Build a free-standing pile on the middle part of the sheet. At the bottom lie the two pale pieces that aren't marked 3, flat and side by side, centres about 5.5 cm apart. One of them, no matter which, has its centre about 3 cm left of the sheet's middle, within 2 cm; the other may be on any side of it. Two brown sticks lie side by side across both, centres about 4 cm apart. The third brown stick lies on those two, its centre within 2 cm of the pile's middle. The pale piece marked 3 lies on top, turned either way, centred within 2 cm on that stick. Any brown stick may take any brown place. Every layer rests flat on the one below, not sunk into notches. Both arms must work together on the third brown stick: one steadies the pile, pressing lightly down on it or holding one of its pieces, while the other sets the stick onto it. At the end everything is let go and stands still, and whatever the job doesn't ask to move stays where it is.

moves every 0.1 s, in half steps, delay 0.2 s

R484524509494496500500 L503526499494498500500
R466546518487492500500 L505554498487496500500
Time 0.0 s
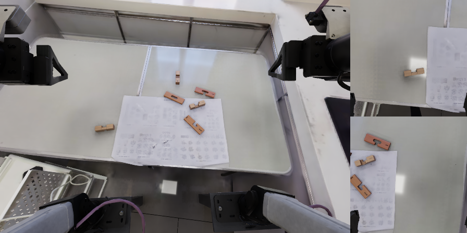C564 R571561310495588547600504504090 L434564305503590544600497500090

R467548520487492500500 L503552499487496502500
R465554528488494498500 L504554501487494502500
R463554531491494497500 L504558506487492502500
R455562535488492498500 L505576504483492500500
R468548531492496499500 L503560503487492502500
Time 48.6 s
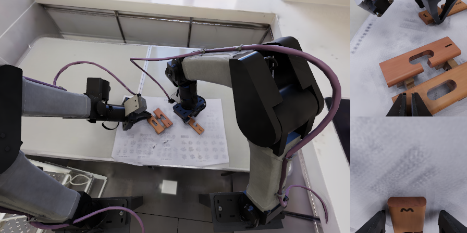C564 R522634317511598483575504567044 L480629313583553517522497403004

L497508497
R498500499500500500472 L497508497
R498500499500500500472 L497508497
R500500500500500500485 L497508497
R500500500500500500489 L497508497
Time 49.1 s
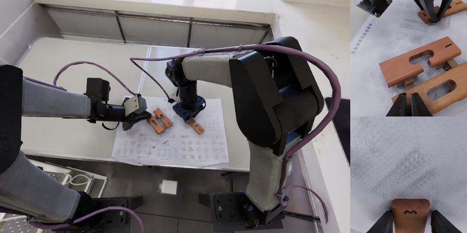C564 R522634317510598483575504566028 L480629313583553517522498403004

R500500500500500500489 L497508497
R500500500500498500489 L497508497
R500482500 L497508497
R499464502 L497508497
R497454503500512500490 L498508495
R494446504500526500490 L497508497
R493448502500540500490 L497508497
R491448497500548500490 L497508497
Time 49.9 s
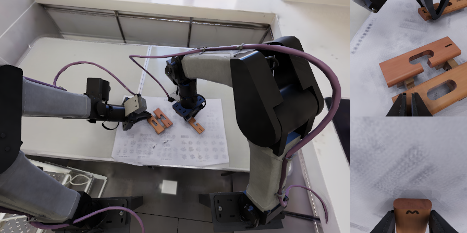C564 R521631317510598482577504563028 L480629313583553517522498402004

R487452495500554500490 L497508497
R482452496500556500490 L498508495
R477454498502558501490 L497508497
R475458499502558501490 L497508497
R474462497500558500490 L497508497
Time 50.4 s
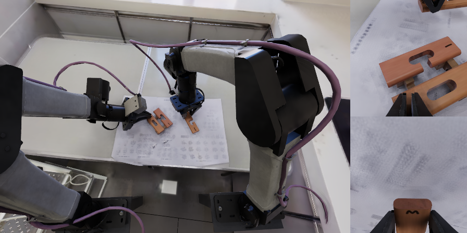C564 R519626317504598480593503538028 L480629313583553517522498402004

R471464498500558500490 L497508497
R469468497500558500490 L497508497
R466472494500558500490 L498508495
R464474493500558500490 L497508497
R462474495502556501490 L497508497
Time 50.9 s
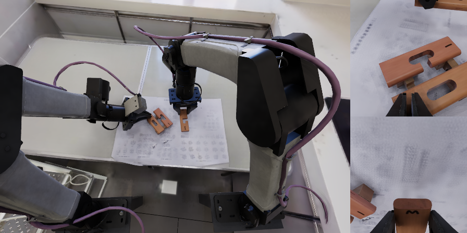C564 R515623316498598480600503503028 L480629313583553517522498402004

R462472499502556501490 L497508497
R461472501504558501490 L497508497
R457470506506558502490 L497508497
R457470506508558503490 L497508497
R453468506508556503490 L497508497
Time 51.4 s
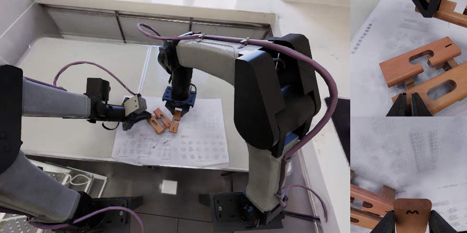C564 R509622313493598479595500469028 L480629313583553517522498402004

R451466506509558503490 L498508495
R451468506509558503490 L498508495
R454470509509558503490 L497508497
R463478508509556503490 L498508495
R471488509509556503490 L497508497
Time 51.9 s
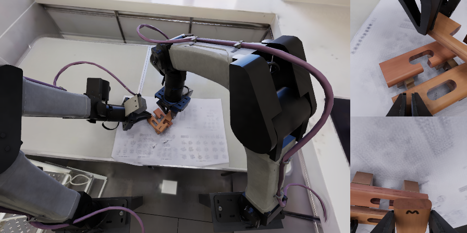C564 R501622312489598483579498439028 L480629313583553517522498402004

R481496506509540503490 L497508497
R484500509509526503490 L497508497
R485492512511512506490 L498508495
R488492510511506506490 L498508495
R491494507509502505490 L498508495
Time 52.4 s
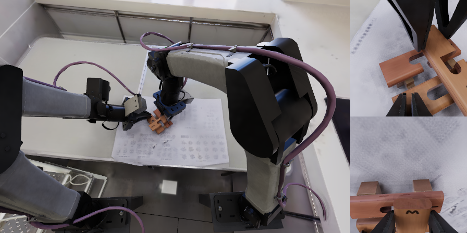C564 R498625312487598487563498422028 L480629313583553517522498402004

R494494506508500503490 L497508497
R494494506508500503490 L497508497
R496500505508500501490 L497508497
R500502506508500501490 L497506497
R504504508506500500490 L499506497
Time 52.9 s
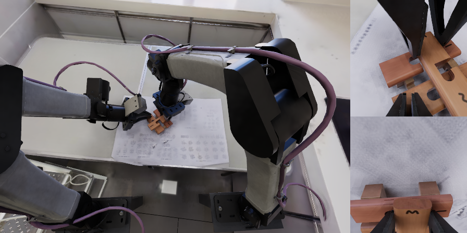C564 R497627312484598487562500421028 L480629313583553517522498402004

R504502508 L499506497
R504502506 L499506497
R504502506 L499506497
R504502506 L499506497
R504502506 L499506497
R502502505 L499506497
R502502505 L499506497
R502502505 L499504497
R502502505504500499518 L499504497
R502502505504498499518 L499504497
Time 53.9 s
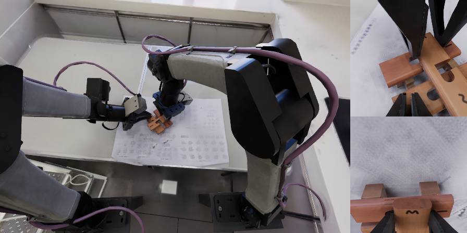C564 R497627312484598488562500421028 L480629313583553518522498402004

R502500505504498499513 L499506497
R502498505 L499506497
R502498505 L499506497
R502498505 L499504497
R504482506 L499504497
R504466506 L499504497
R508446513508488495500 L499504497
R509426522512478491500 L499504497
R514430543515466488500 L498498499499498502500
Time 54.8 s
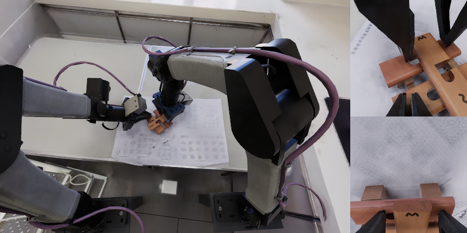C564 R498627312485598489562501422044 L480629313583553518522498402004

R523448555514460486500 L499490504502498501500
R532476558511454481494 L499476508508498501500
R540504559508454477494 L498460512515498501500
R544516561509452476500 L483442505512498502500
R539510563512450479500 L469428497508500501500
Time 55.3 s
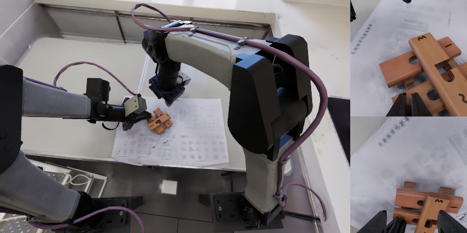C564 R499617326491600501578507438039 L479629313582554518522499403004

R533502563513452481500 L458424476506502496500
R528498559514456486500 L453428460506504494500
R524500551511462487500 L462436452507506492500
R525504556513460488500 L470442447505508491540
R522504568517458489500 L479448446504508489540
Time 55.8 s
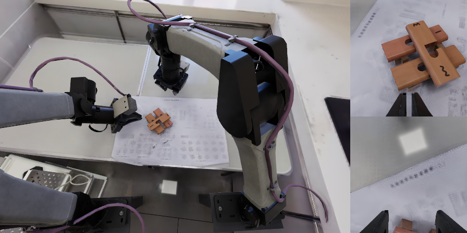C564 R505618338500600509592504460039 L469624308579559520526497404004

R517504553513468492500 L491454461507508488527
R514502556513468494500 L501456479510506489508
R511500553514470497500 L510458497513506488500
R508502554514470497500 L511458506513502488500
R506502547511476498500 L509458512515502488500
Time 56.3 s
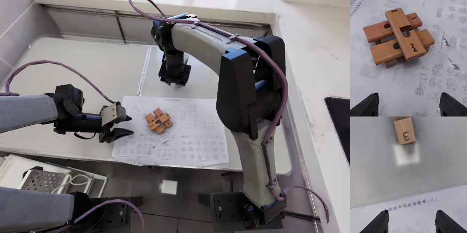C564 R508619347502599517598502480039 L465622299579559515523493403050

R504504542509480499500 L508458513515500488500
R502502537509482499500 L508462513513500488500
R500500534509484499500 L507470511510500491500
R503500533508486501500 L505482508505500493500
R503500533508486501500 L503488510
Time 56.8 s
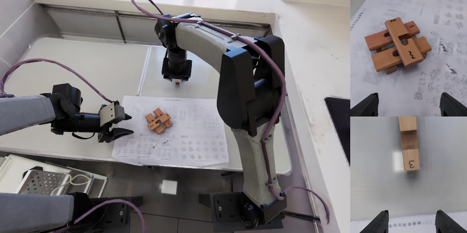C564 R510620353501598522600501492039 L466619300581556517522497403050

R503502533508486501500 L501492509
R501502528506490500500 L500496506
R499504521504492501500
R496504516
R496502516
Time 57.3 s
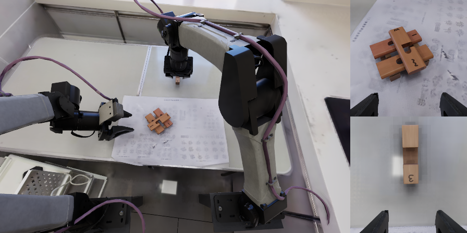C564 R511620356499597525600501498039 L466617301582554518522498403050

R497502514
R497500514
R498500510
R498500506
R497500503
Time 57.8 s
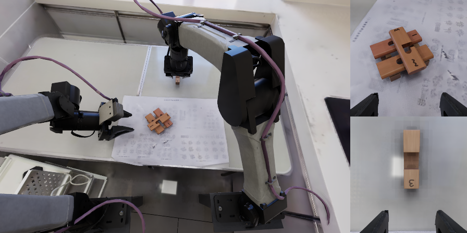C564 R511620358499597526600501499039 L466617301582554518522498403050

R496500501
R496500501
hold
hold
hold
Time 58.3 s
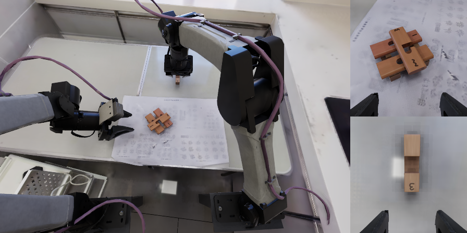C564 R511620358498596526600502500039 L466617301582554518523498403050

hold
R502520507500502500500
R502536513
R503536514
R503538516500504500500
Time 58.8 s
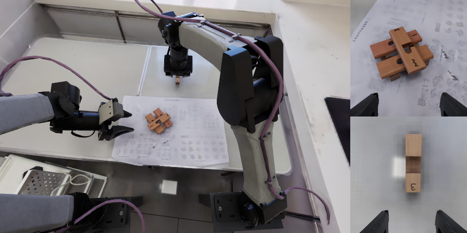C564 R511622359498597526600502500039 L466617301582554518523498403050

R503530516
R502520513
R502518513
R500516511
R500516511
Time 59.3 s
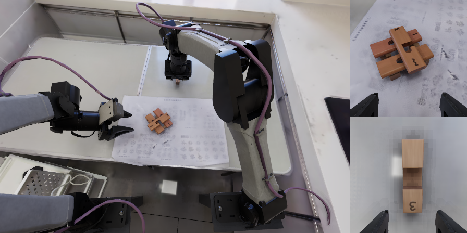C564 R511628361499597525600502499039 L466617301582554518523498403050

R501518509
R502518507
R502514507
R502512505
R502512505
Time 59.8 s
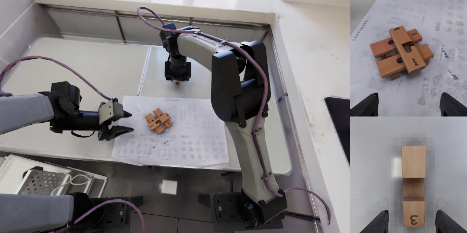C564 R511632362499597526600502498039 L466617301582554518523498403050

R501510503
R502508501
R502506501
R503504499
R503504499
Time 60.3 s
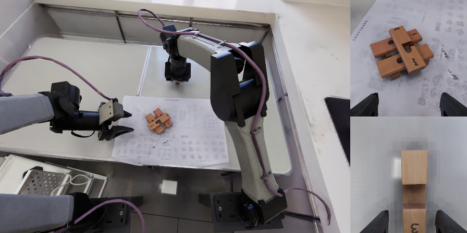C564 R511633363498597526600502498039 L466617301582554518523498403050

R503504499
R503504497
R503504497
R503504497
R503504497
R503502497
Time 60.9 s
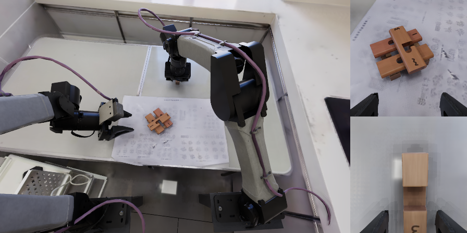C564 R511633363498596526600502498039 L466617301582554518523498403050

R501502496
hold
hold
hold
R500498500500500500469
R500498500500500500469
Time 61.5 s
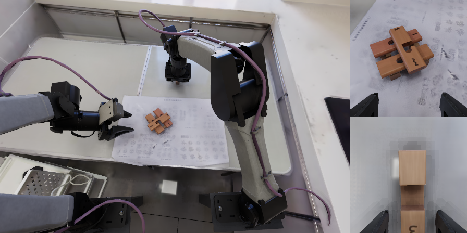C564 R511633362499597526600502498039 L466617301582554518523498403050

R500498500500500500485
R500498500500500500491
R500498500500500500491
R500498500500500500491
R501478498
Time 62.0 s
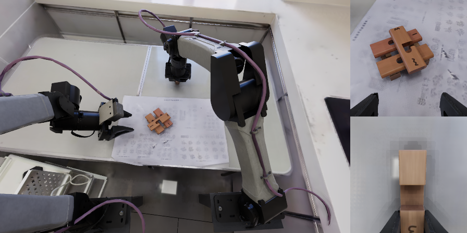C564 R511633362499597526600502498017 L466617301582554518523498403050

R499456496
R495426477500488500490
R489398464502476501490
R481398442506468502490
R474406425508466503490
R466432422507466505490
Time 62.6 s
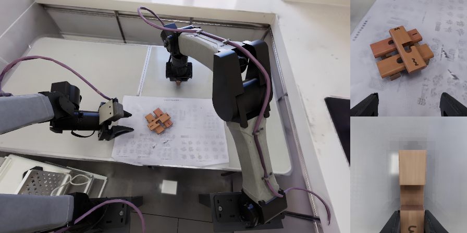C564 R513627358498597523600501504017 L466617301582554518523498403050

R456450427507464505490
R457460429509466505490
R459460426509466505490
R464458451510474508490
R461454454512474509490
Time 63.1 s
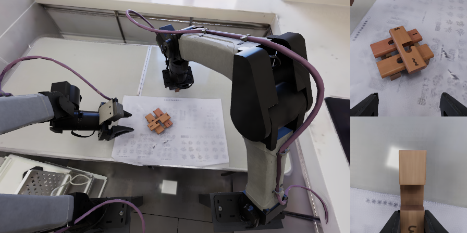C564 R509622340496598520597499524017 L466617301582554518523498403050

R463456448512472509490
R465460426508468507490
R467460445508474507490
R463458448509474510490
R465462443509474510490
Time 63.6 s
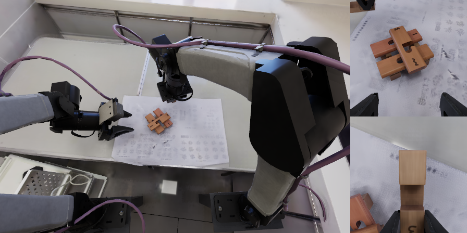C564 R505618328491598519592500539017 L466617301582554518523498403050

R465464421506468506490
R466464441506474506490
R465468445507476509490
R469476438506476506490
R470480425504474506490
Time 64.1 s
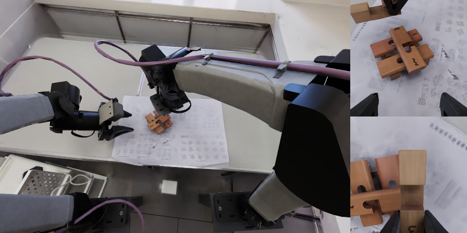C564 R500615317487597519585501553017 L466617301582554518523498403050

R468494442504472506490
R475508468505476508490
R484510490505484508490
R485510499505490508490
R483506505507494509490
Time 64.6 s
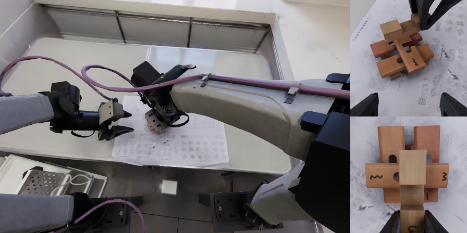C564 R498619306485598516577501564017 L466617301582554518523498403050

R483506505505496508490
R487508502504496506490
R487508502504496506490
R489512500502496505490
R490514498
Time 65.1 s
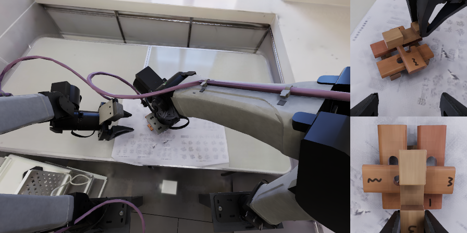C564 R497621307483597518576501565017 L466617301582554518523498403050

R490514498
R493514502
R497512503
R495508502
R491504501
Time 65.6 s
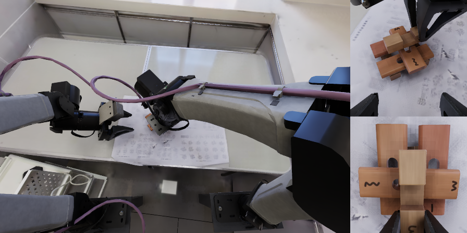C564 R497623307482597518576501565017 L466617301582554518523498403050

R493502502
R494502500
R494502500
R494500500
R496502499
R498502499
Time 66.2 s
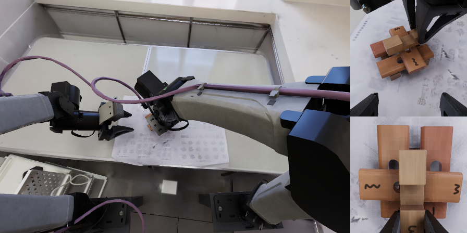C564 R496624307481597518575502566017 L466617301582554518523498403050

hold
hold
hold
R500500500500500500518
R500500500500500500518
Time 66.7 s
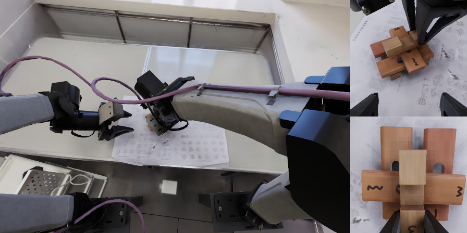C564 R496624307481596518575502567017 L466617301582554518523498403050

R500500500500500500513
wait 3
R501484498
R504468495
R505448493
R504428495
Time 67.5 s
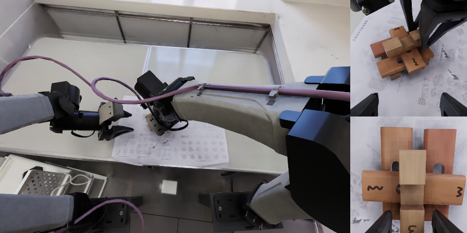C564 R496624306481597518575502567033 L466617301582554518523498403050

R501406496
R505396493
R509408488
R512422485
R511446487
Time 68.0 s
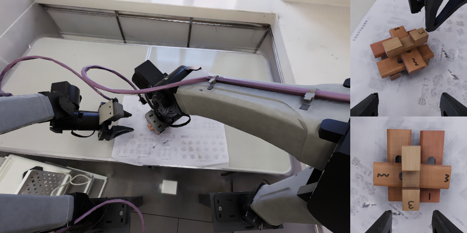C564 R496612306480596518574502567033 L466617301582554518523498403050

R508462490
R503470492
R499470497
R498470499
R497472501
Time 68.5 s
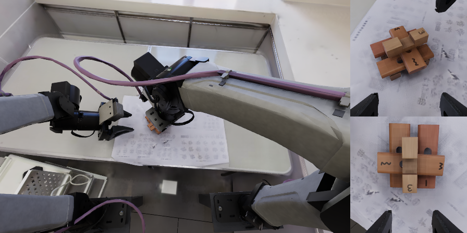C564 R498609304483597516575502567033 L466617301582554518523498403050

R497480501
R497492501
hold
hold
hold
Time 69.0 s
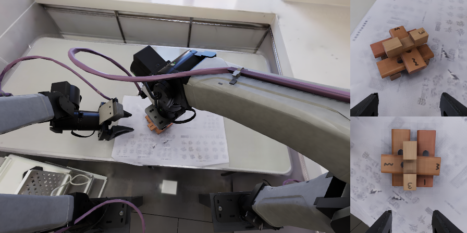C564 R498605305480596518574502567033 L466617301582554518523498403050

hold
hold
hold
hold
hold
